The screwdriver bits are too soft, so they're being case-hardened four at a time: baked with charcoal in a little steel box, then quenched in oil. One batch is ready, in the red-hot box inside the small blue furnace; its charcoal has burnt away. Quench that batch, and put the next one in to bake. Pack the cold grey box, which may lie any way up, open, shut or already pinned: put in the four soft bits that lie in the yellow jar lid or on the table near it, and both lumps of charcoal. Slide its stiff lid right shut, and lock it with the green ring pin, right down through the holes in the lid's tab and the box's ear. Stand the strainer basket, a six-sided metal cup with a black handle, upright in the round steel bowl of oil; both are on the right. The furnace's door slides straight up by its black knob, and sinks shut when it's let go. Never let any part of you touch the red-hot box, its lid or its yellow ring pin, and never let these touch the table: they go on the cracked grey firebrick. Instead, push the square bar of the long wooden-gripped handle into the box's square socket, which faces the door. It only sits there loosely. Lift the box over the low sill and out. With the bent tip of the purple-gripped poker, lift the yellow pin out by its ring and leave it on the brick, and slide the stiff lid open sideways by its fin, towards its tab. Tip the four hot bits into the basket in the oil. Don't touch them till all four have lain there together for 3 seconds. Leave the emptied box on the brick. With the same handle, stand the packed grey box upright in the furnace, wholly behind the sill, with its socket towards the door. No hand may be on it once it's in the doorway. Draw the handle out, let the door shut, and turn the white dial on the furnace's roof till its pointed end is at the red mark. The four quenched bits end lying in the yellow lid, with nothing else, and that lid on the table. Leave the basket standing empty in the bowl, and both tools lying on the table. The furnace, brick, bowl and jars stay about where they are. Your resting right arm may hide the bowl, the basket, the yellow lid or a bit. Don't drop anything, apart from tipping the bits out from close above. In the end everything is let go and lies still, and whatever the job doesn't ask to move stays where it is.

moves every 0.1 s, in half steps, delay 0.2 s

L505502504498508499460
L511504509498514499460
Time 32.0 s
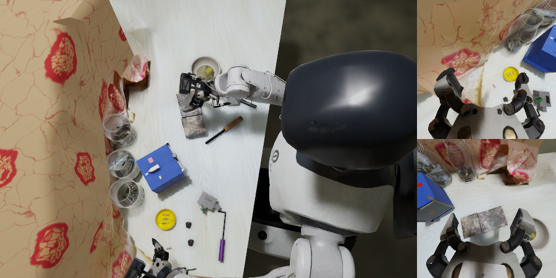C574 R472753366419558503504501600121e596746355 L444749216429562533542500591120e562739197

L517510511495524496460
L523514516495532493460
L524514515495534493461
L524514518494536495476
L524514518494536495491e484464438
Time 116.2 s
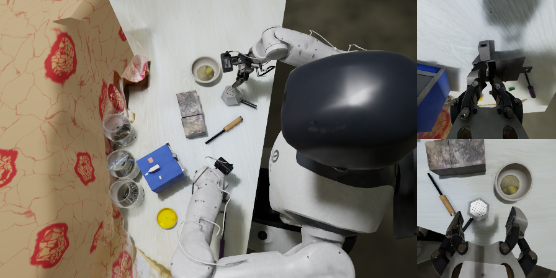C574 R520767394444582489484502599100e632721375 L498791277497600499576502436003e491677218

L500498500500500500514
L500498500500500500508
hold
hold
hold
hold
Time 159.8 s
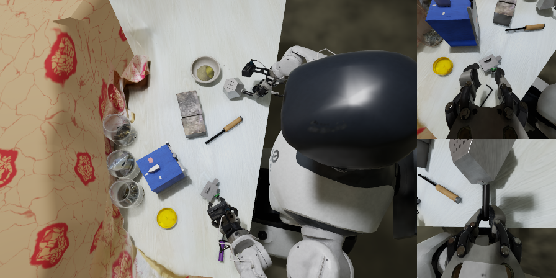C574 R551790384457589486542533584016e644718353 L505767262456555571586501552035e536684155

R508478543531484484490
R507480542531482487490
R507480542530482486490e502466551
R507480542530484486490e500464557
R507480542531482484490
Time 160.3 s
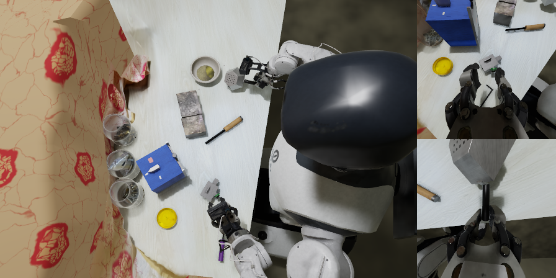C574 R553785397471595508532502595016e644713363 L505767262456555571586501552035e536684155

R505482541531482484490
R502482541530480486490
R502482541530480486490
R504482542530482486490e489464548
R502482541528482485490e487462547
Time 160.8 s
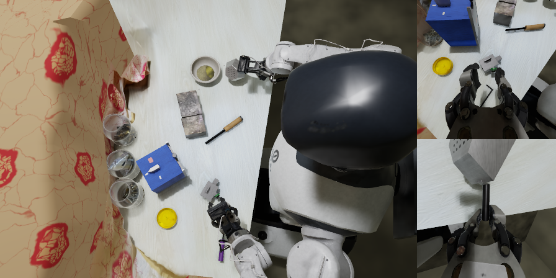C574 R554779410481593532515470594016e642706375 L505767262456555571586501552035e536684155

R504484542528480485490
R502488541530482486490
R501490540530482486490
R499492538527480486490
R498492540527480486490
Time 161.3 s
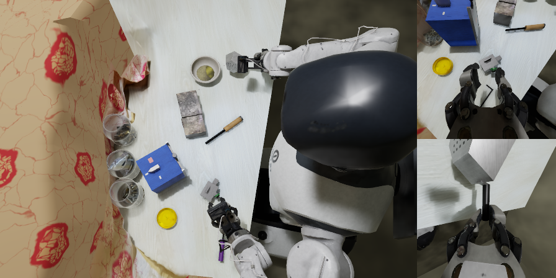C574 R554774423485583554495444583016e639700385 L505767262456555571586501552035e536684155

R496496539530478486490e479472535
R494498539529478487490e477474533
R495500537527478486490
R494498539527478486490
R493500536527478486490
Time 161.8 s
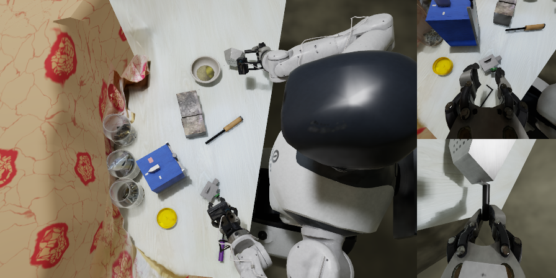C574 R552772434481567572473426562016e634694392 L505767262456555571586501552035e536684155

R495500535526482488490
R498502522515488492490
R499502517512490495490e498504499
R496500517514490493490e498506499
R499500517512492495490
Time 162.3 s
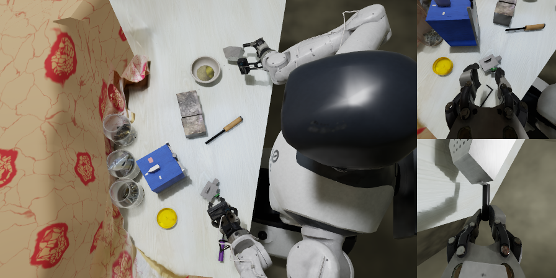C574 R550771441475555580459419543016e630692396 L505767262456555571586501552035e536684155

R494496516511492496490
R497498510508494496490
R497500510508494496490
R498500512508494496490
R497498513508492496490e501504498
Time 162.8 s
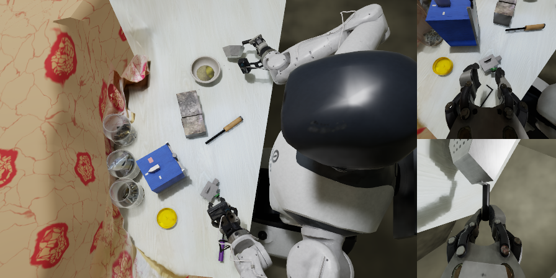C574 R549770445472547583452418531016e628692397 L505767262456555571586501552035e536684155

R498498506504496498490e503504497
hold
hold
hold
hold
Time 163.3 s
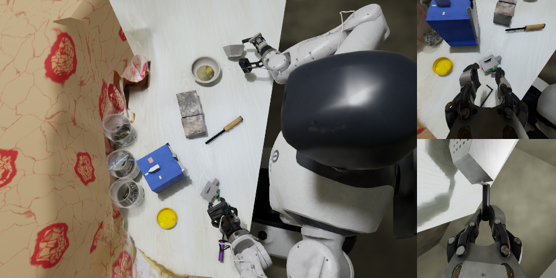C574 R549770446470545584450417526016e628692397 L505767262456555571586501552035e536684155

R497506497497496500490
R497512497494492498490
R503516500494492495490
R506516502492492494490
R506510502495496496527
R506502502498500499527e509504492
R504502501500500500521e508506494
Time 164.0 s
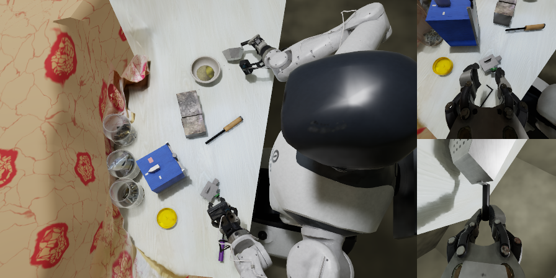C574 R547773446465550579446420527020e629691397 L505767262456555571586501552035e536684155

R502500501500500500505
hold
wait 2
R511492481
R518480463
R517480464490508497505
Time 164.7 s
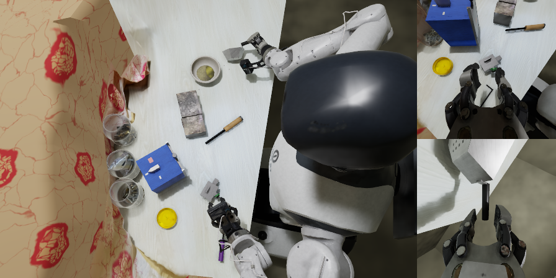C574 R548773445466550579446420527041e631691395 L505767262456555571586501552035e536684155

R513484475480514493505e533512467
R502486491475518495500e524524471
R496490505473522498500
R490488509473520498500
R491490508473520498500
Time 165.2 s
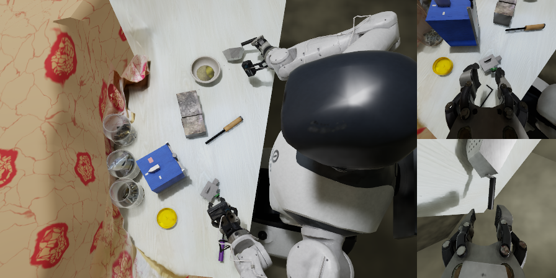C574 R552771440479567572446431549045e636693390 L505767262456555571586501552035e536684155

R492490509473520501500
R491490511473520501500
R493490512473522501500
R491490514473520504500
R493492512473520504500
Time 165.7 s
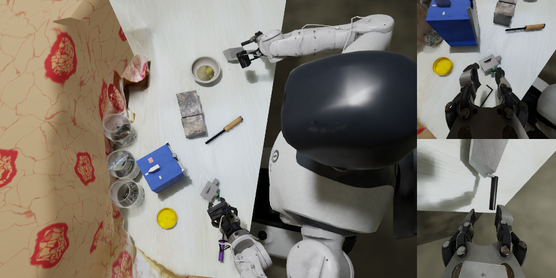C574 R553772440493585553457450575045e633697392 L505767262456555571586501552035e536684155

R495494512472522503500
R493492512472520505500
R494492513474520507500e479484522
R495494512474520507500e481476523
R498496512478518505500
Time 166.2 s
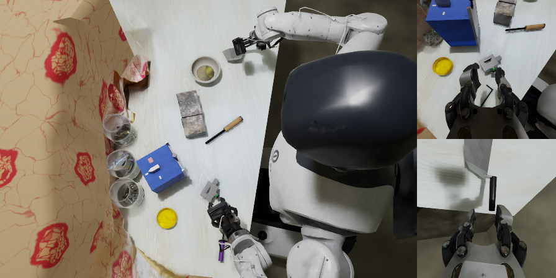C574 R552772441497595531472470591045e629698395 L505767262456555571586501552035e536684155

R499498510481516505500
R498496509482514506500
R496496507478516511500e494482511
R496496507476518514500e494478511
R504498511475520511500
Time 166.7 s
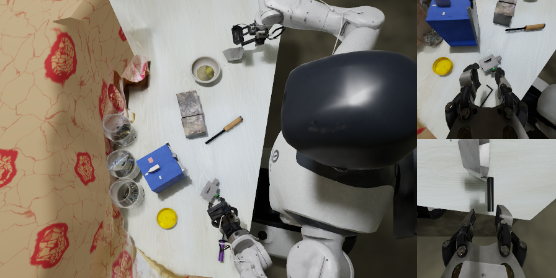C574 R551772441493599507490492599045e625695398 L505767262456555571586501552035e536684155

R502498510474522512500
R497496510476522516500
R497496510477520518500
R498498509476520519500e500490503
R498498509476522519500e499488504
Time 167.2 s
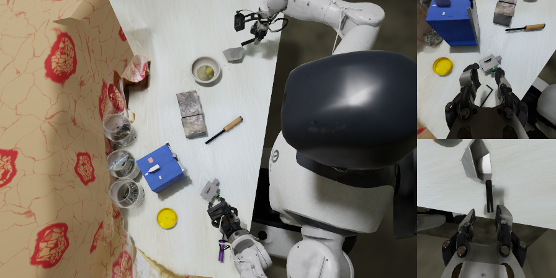C574 R551772442479597487507515599045e624693400 L505767262456555571586501552035e536684155

R504500511479522516500
R501500508477520518500
R499500507478520520500
R498498509481522523500
R499498507484522523500
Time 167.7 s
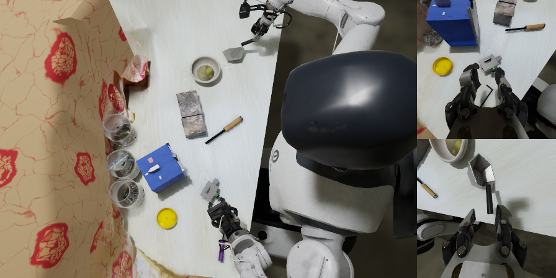C574 R550772443460588473519536591045e624693399 L505767262456555571586501552035e536684155

R499500507484520523500
R499500504486514517500e504506495
R501500506490512512500
R500500503496506505500
hold
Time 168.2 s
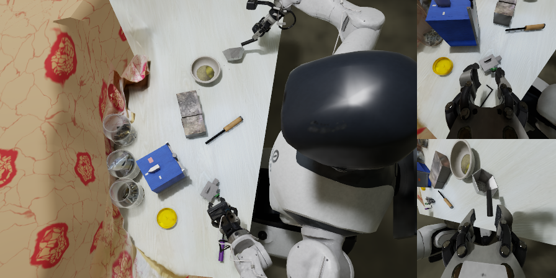C574 R549771444440574469525553581045e626696398 L505767262456555571586501552035e536684155

hold
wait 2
R493514499
R488526498
R491520498
R491516498502498501500
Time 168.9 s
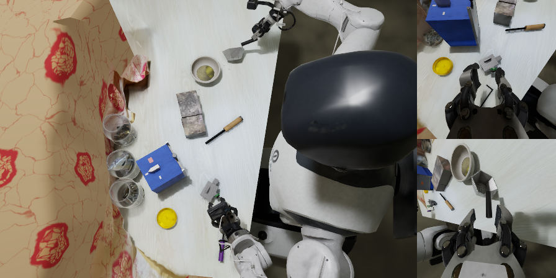C574 R548774444439573470525554580045e625697398 L505767262456555571586501552035e536684155

R490518497
R493520496
R494514498
R494512498e494514498
R493512496e495516496
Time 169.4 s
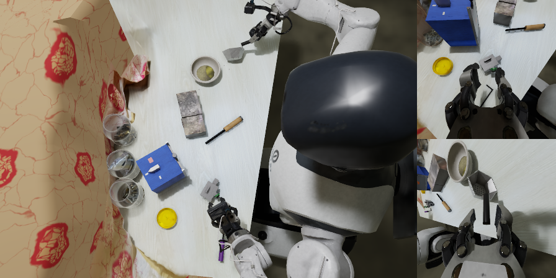C574 R546778443438573470525554581045e623698399 L505767262456555571586501552035e536684155

R491512498
R493512499
R496508499
R498502499500500500460
R500500500500500500460
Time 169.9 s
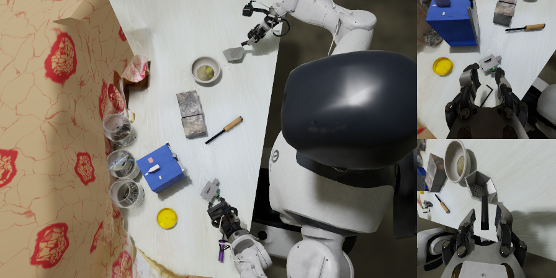C574 R544781443438573470525554581045e622700398 L505767262456555571586501552035e536684155

R500500500500500500468
R500502500500500500484
R500502500500500500484
R500500500500500500484
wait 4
R500478500
R500454500
R489440494507498504490
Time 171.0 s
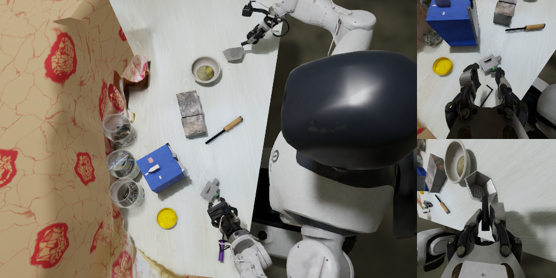C574 R545780443439573470525554581017e623700398 L505767262456555571586501552035e536684155

R485438487516496503490
R484456484517494504490
R484474484516494506490
R480484481520494507490
R474482475526492509490
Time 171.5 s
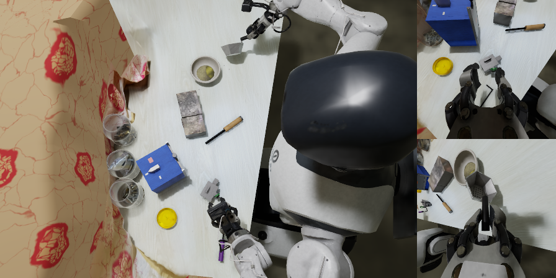C574 R542769441438575476522545586017e629699394 L505767262456555571586501552035e536684155

R467486470529490512490
R466492469532490511490
R466494466532490511490e520534460
R464494465531490513490e518536460
R463492466530490514490
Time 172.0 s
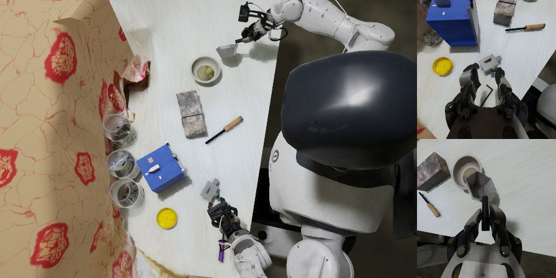C574 R534766435434575494511518598017e635703386 L505767262456555571586501552035e536684155

R464494465530490514490
R464496465531490513490
R464496465529490512490
R464494465528490513490
R466496466531490513490
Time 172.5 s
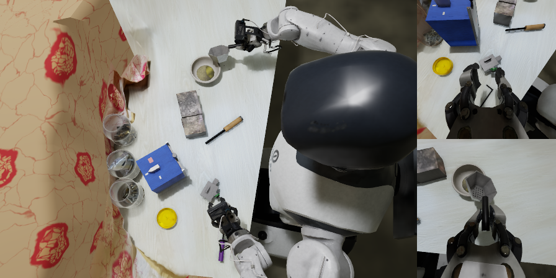C574 R526765429427568508503492600017e639710378 L505767262456555571586501552035e536684155

R464500465531490513490
R464502465528488513490
R478502476515492507490
R484508482511496506490e499514486
R482510485516496508490e497518485
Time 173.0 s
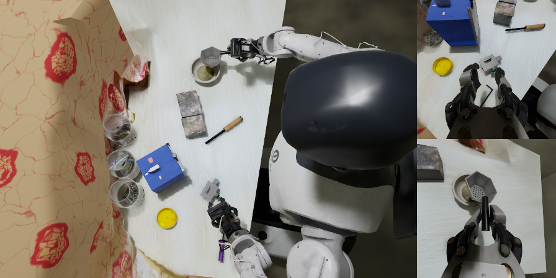C574 R518764422420557518496465594017e640713372 L505767262456555571586501552035e536684155

R483514480514496509490
R486510486509496508490
R491506492505498504490
R491504495505498504490
R491506495506498505490
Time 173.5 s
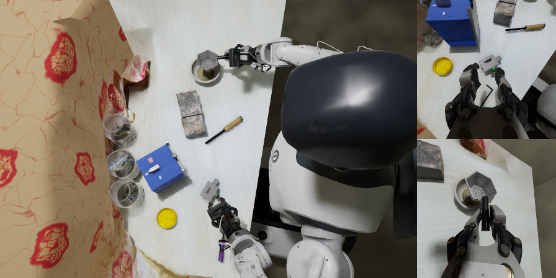C574 R515767419416550522496454589017e639716370 L505767262456555571586501552035e536684155

R492508494506498505490
R491508492506498502490
R491506492506498502490
R494502495
hold
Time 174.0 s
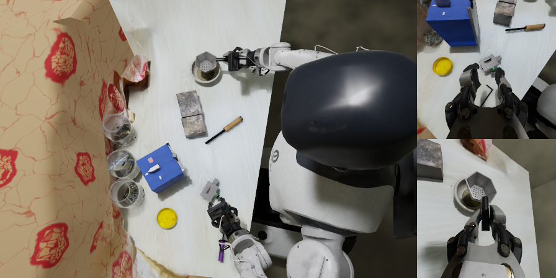C574 R513769418415547523495449586017e639717370 L505767262456555571586501552035e536684155

R499496502
R499496502
R499496502
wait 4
R498520499
R498538499500498503490
R501534498
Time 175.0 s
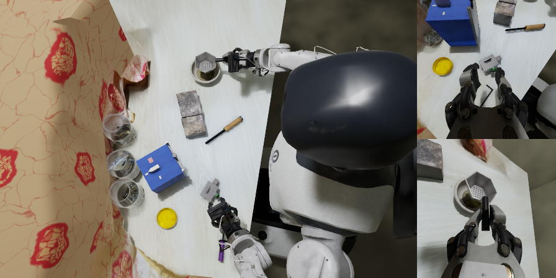C574 R512770417414546523496448585017e638718370 L505767262456555571586501552035e536684155

R503528500
R501526498
R501528498
R501524498
R498516499
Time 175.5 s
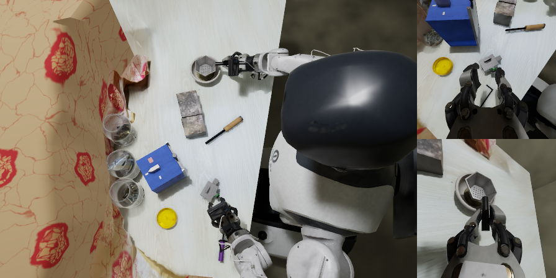C574 R513777417414545522495448585017e637720369 L505767262456555571586501552035e536684155

R498514499
R500514500
R501516498
R501516498
R500512500
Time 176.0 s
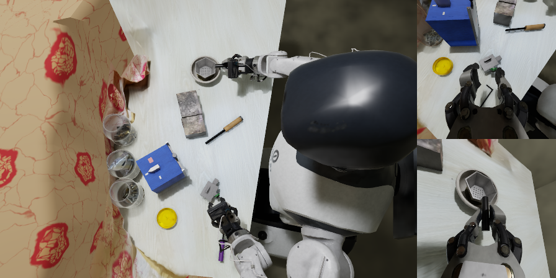C574 R513781417414545522495448586017e635721369 L505767262456555571586501552035e536684155

R500506500
hold
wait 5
R501502498500498500517
R501502498500500500517
R500502500500500500514
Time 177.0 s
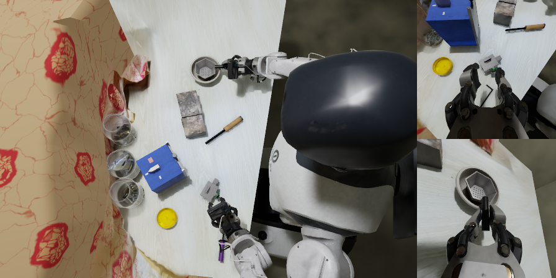C574 R512782417413545522495448585019e635722369 L505767262456555571586501552035e536684155

hold
hold
hold
hold
R517480496
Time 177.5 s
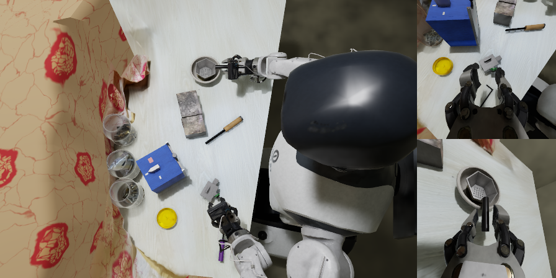C574 R513783417413545522495448585033e635721369 L505767262456555571586501552035e536684155

R533464491
R535466467494494498511
R527472442488490495511
R519476449489490494507
R512490445488488493500
R505498434485486490500
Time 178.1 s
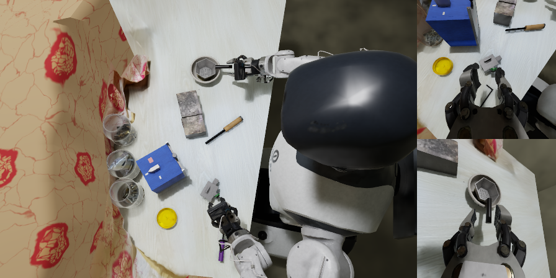C574 R518775408413547514489453588043e642715367 L505767262456555571586501552035e536684155

R502500426485484490500
R500500453492490494500
R502504454491490492500
R501504436485484490500
R500504425485482490500
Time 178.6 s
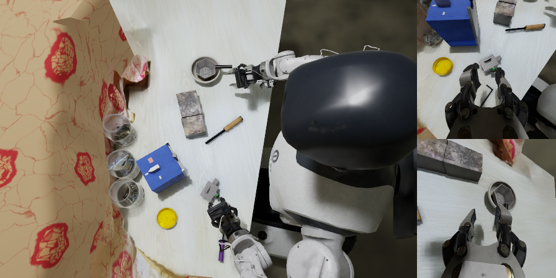C574 R518775393416555499476464590043e644711368 L505767262456555571586501552035e536684155

R502502454492490494500
R503504453491490492500
R503506434486486488500
R502504423483484489500
R497500453491490495500
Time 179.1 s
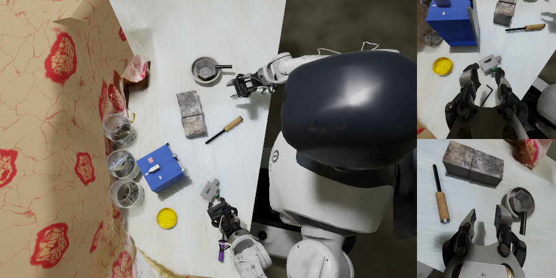C574 R518776379421560484463475590043e643710371 L505767262456555571586501552035e536684155

R499500455491490495500
R500502438488486490500
R497502425485482490500
R497500453491488495500
R498508459492490494500
